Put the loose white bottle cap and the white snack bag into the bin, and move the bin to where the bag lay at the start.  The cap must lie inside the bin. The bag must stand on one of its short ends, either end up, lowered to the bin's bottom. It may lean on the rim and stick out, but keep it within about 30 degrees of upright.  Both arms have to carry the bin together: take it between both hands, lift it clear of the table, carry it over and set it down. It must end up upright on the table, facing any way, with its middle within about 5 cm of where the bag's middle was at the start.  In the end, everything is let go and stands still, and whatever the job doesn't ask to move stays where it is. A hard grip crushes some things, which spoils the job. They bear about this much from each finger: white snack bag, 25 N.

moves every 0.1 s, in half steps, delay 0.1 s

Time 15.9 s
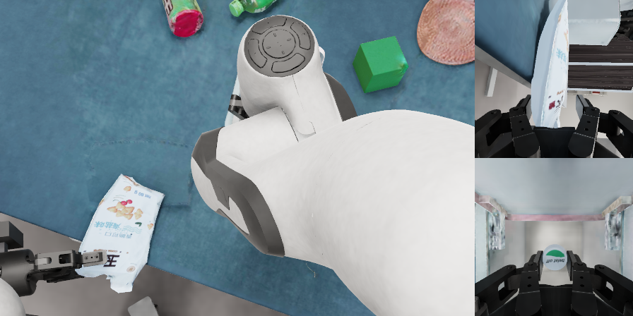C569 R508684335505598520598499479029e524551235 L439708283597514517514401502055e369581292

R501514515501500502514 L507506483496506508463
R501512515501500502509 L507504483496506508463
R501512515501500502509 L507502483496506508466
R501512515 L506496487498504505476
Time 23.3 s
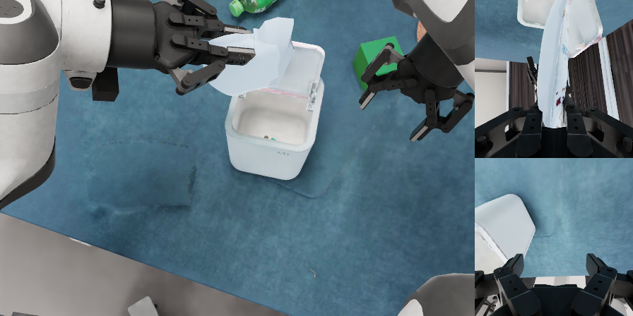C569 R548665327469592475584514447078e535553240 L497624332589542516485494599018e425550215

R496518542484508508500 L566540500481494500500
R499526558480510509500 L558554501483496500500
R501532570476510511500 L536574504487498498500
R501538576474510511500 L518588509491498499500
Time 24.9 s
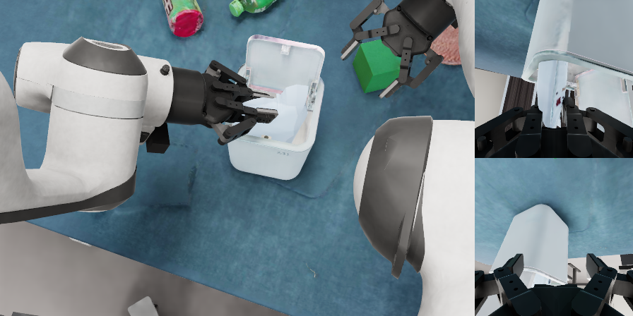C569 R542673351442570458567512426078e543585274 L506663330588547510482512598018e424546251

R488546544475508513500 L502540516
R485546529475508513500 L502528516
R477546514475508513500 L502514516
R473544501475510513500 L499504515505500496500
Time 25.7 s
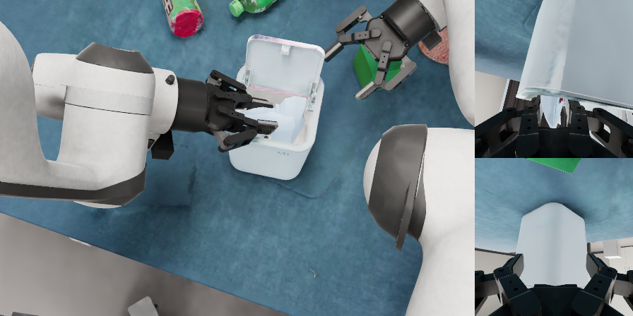C569 R535683355428551453556503418078e551605282 L506671331588547509482514597033e423548261

R468522482487504507500 L490494508
R467518480491504503500 L487490505
R470516481492502503500 L472478499
R471512483 L461464491
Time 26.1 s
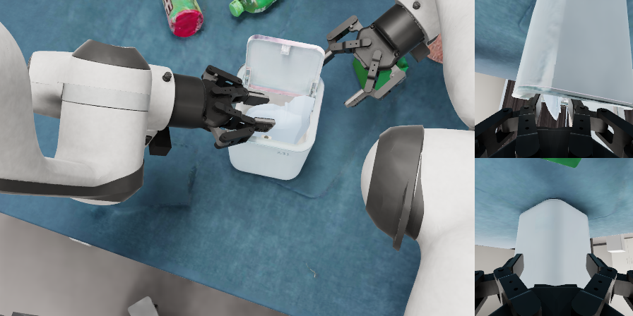C569 R532685352426546452555501417078e550606282 L505670333588547511481512598036e423548261

R476508487 L441448483
R481506490 L423436474
R487506492 L428442470
R490506495 L421448458497498503500
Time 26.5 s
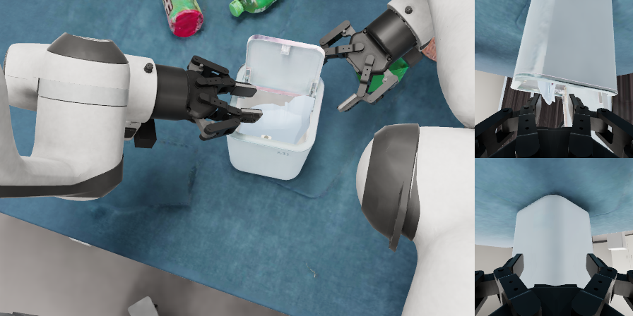C569 R529686351425545451555500417078e549605282 L499665335588545512481510598036e423547255

R492508496 L419458446498496505500
R492510496 L417482427497490510500
R493510498 L419504416498484511500
R493510498 L440506426497486510500e504508380
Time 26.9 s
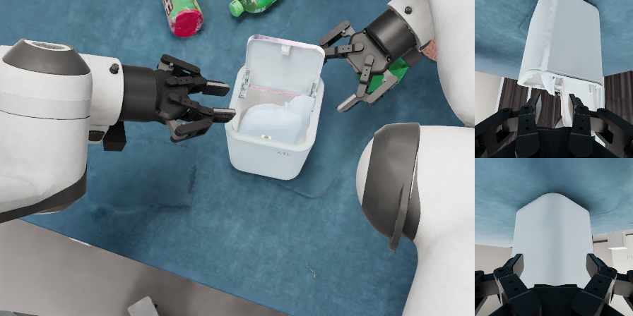C569 R529685350425545451555500416078e548604282 L489662331586548516477508597036e424546242

R493508498 L460526434497480510540e503508406
R495506498 L477546442500474513540
L490544453500476511539
L502558463500478513530
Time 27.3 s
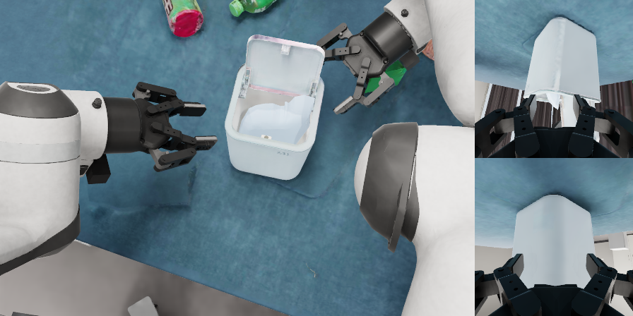C569 R528687350425545451554500416078e548603282 L483668324581553525466507594052e425546233

L509558478503478514521
L515560488503478514512
L516546490501488508500
L519540500500490506500
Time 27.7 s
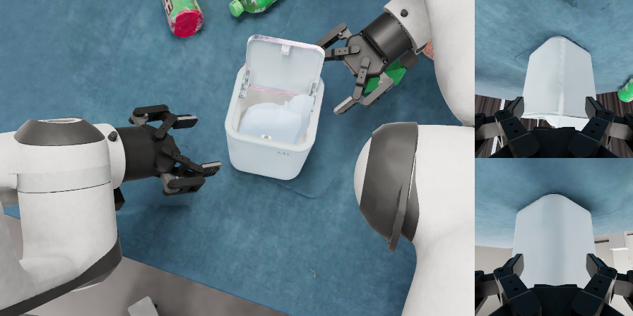C569 R528686350425545451554500416078e548603282 L483676321574557536455503589078e427546234

L520534510499492504500
L522532514499492504500
L519530512499492504500
L515526514499492504500
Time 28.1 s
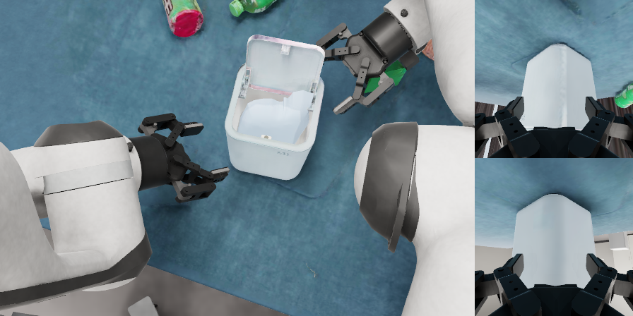C569 R528686350425545451554500416078e548603282 L486681321570559539451502587078e427546241

L511522513499494504500
L511520513499494503500
L509518514501494502500
L509518514501494502500
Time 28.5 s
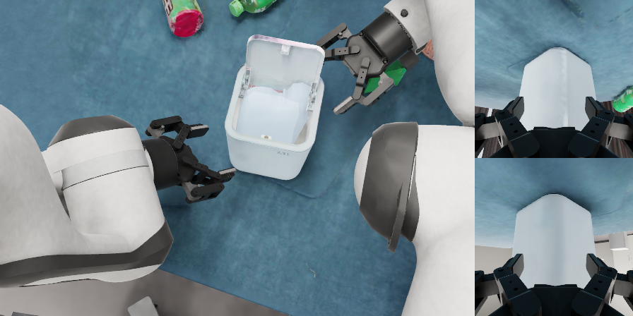C569 R528686350425545451554500416078e548603282 L488684322568561541448501585078e427546248

L506514511
L503508509
L501504508
L498500507
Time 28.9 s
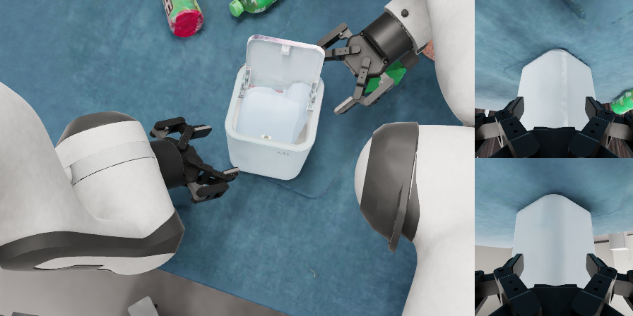C569 R528686350425545452554500416078e548603282 L489686323567561542446501584078e426547253

L498500507
L498498505
L499498504
hold
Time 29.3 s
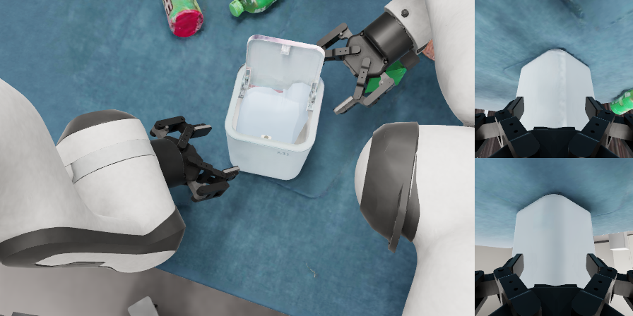C569 R528686350425545452554500416078e548603282 L489686323567561542446500584078e426547253

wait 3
L503500503
L506500506
R494502496 L517500513
R489502493 L526502519
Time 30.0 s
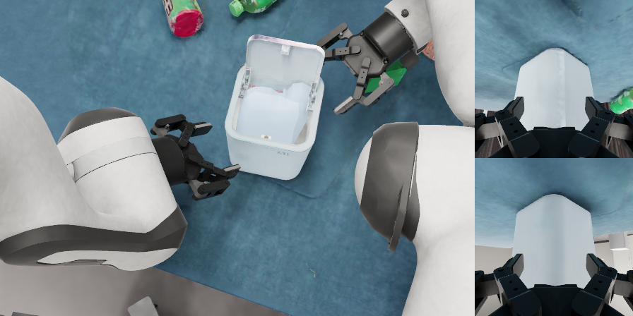C569 R528686350425545452554500416078e548603282 L489686324566561543446500584078e426547254

R476500485 L529502522500502500500
R465500478499502498500 L531504521
R465496478 L523506517
R468490482 L517506513
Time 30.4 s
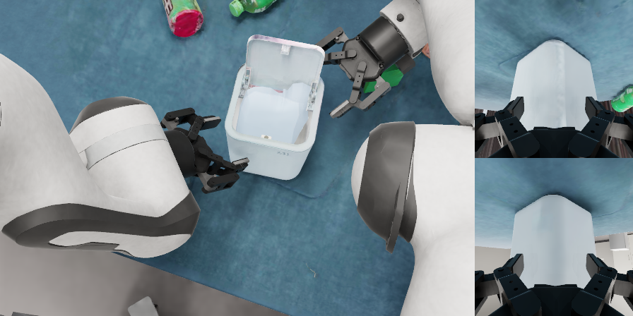C569 R526688349425545451554500416078e547602282 L493685327567561543446499584078e426548258

R478486486502502499485 L509506507498500501485
R488486491502502499485 L503504503498500501485
R495488493502502499488 L501502502500500500488
R497490492
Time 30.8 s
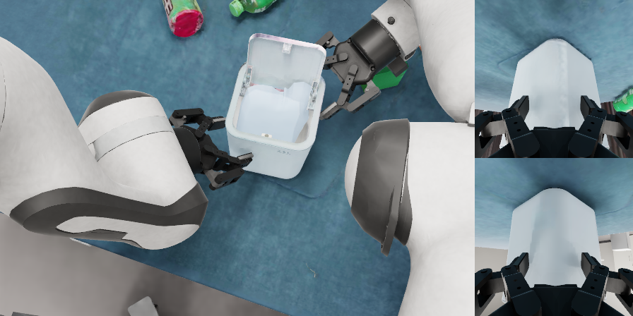C569 R523688348425546452554500416064e545599281 L494686328566562542447500584065e425548261

R490492489 L503498503
R490494489 L503498503
R490494491 L503498503
R490494491 L503496503
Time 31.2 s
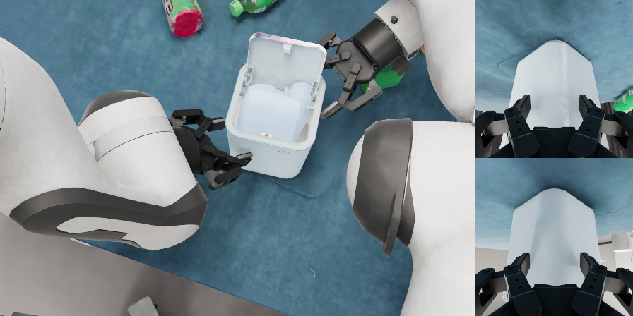C569 R524687348425546453553500415063e545598280 L494686328566562542447500585063e425548260

R490494491 L503496503
R490494491 L503496503
R490494491 L503496503
R491492493 L503494503
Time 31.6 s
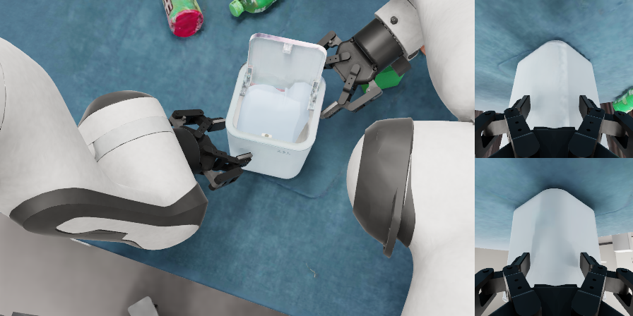C569 R524687348425547453553500415063e545597280 L494686328566562542447500585063e425548260

R491488493 L503492503
R491482493 L503484503
R491474493 L503476503
R491464493 L503466503
R491456493 L504456505
R491450493 L504448505
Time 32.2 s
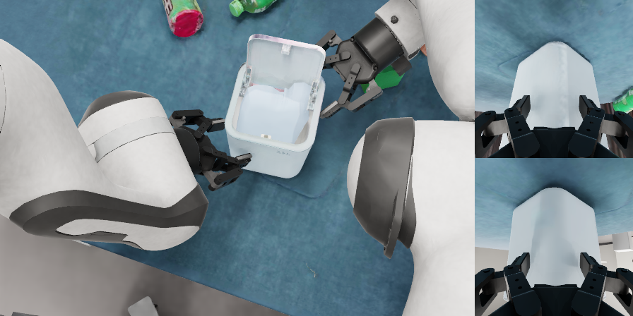C569 R523686348425547453553500415063e545596280 L494686327566563542447499584063e426548259

R493448492 L506440504
R495452491494498502500 L506438504
R496456489494498502500 L508440504
R496464489492498503500 L507446502
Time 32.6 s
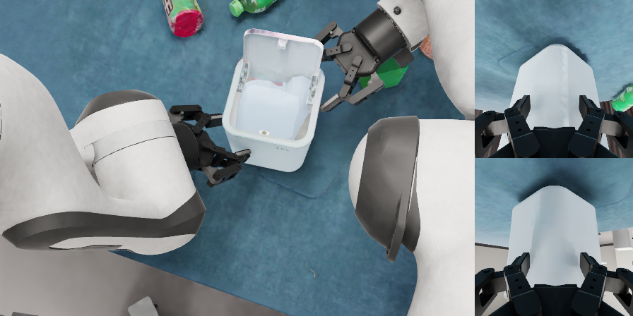C569 R523681348425548454553502415063e544593278 L493682328565563542446500584063e426547254

R496470489492498503500 L509452501
R498476488492498501500 L509458501
R498482488492500501500 L509464501
R498484488492500501500 L510468503
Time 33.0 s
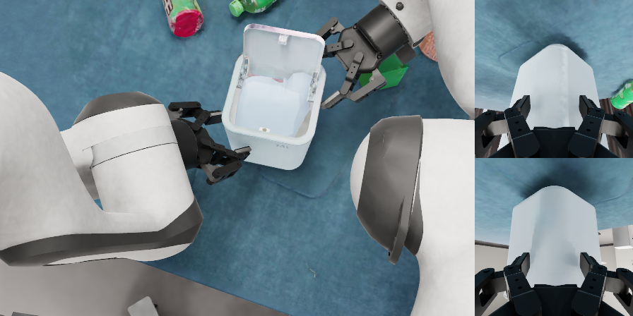C569 R523678348425547454553503415063e544592278 L493680328565563542446499584063e427547250

R499486490492500501500 L510468503
R497486492492500501500 L510468505
R497486492492498501500 L510470505
R498488494494498500500 L510474505
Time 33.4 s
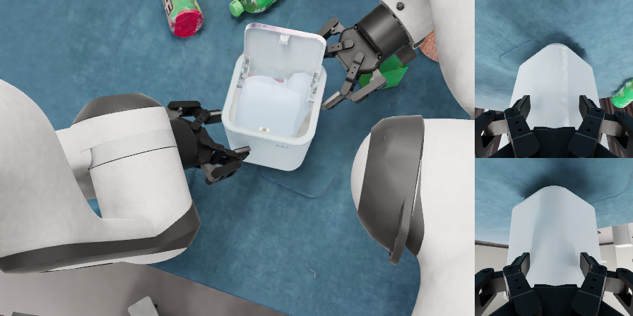C569 R523678347425547454553502415063e544591278 L493679327566563542447499585063e427547248

R498492494 L510480505
R496494495 L511484507
R496494495 L511486507498498494500
R496494495 L511486507498498494500
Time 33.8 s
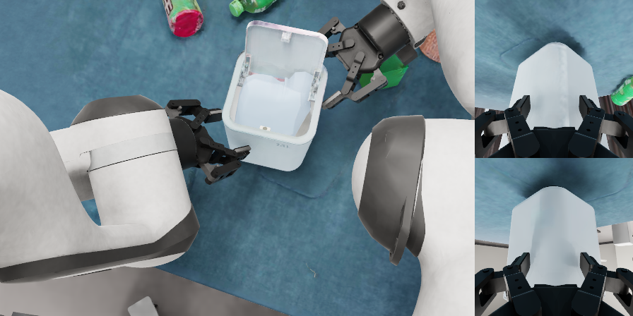C569 R523677347425547454553501415063e544591277 L493677327566563542447498585063e427546246

R496494495 L511486507498498494500
R496494495 L511486507498498494500
R496494495 L511486507498498494500
R496494495 L511486507498498494500
R496494495 L511486507498498494500
R496494495 L511486507498498494500
R496494495 L511486507498498494500
R496494495 L511486507498498494500
R491494493 L506486506498500494500
R486494490496500501500 L504486505498500494500
R476492485496504501500 L491484503498504494500
R464492481496508501500 L478484499498506494500
R448490478498512501500 L461482497497510492500
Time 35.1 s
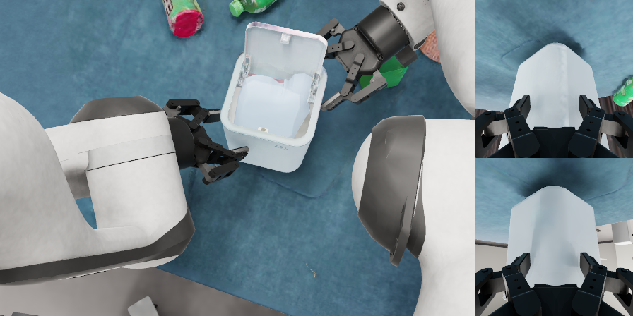C569 R522677346424546454553501415063e544590277 L492677327566564540450497586063e427546245

R434490475498516501500 L449478493499512490500
R426488471498520501500 L441478489499512490500
R423488468500522500500 L437476484499514490500
R423486468500524500500 L438476481497514491500
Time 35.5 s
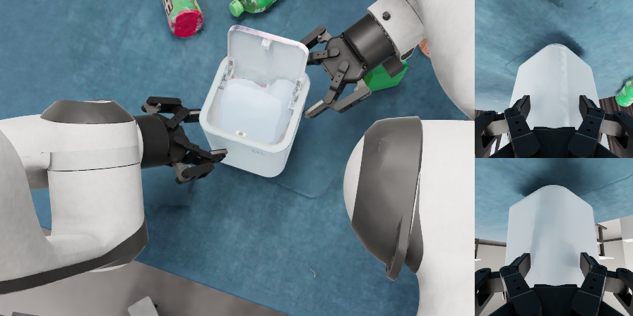C569 R515677343422545457548500412063e541583274 L483677326569564535456497590063e426546240

R423486468500526500500 L438476481497516491500
R424486470500526500500 L440476481497516491500
R422488472500526500500 L440478481497516491500
R423490474500526500500 L441480478497516491500
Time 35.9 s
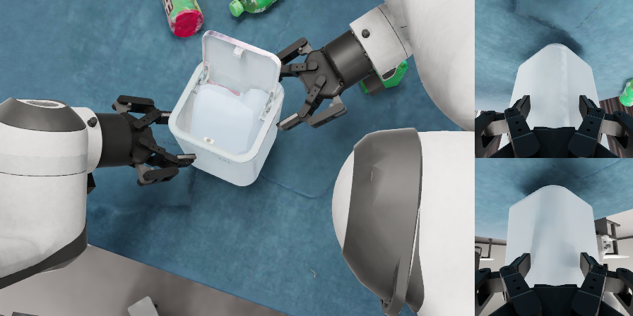C569 R505676337418545465539500408063e537574268 L472676324571564528465497594063e425546234

R422492477500524500500 L441484478497516491500
R422494479501524497500 L443488476497514491500
R423496480501524497500 L445492475497514491500
R424498482501522497500 L445494475497514491500e481498507
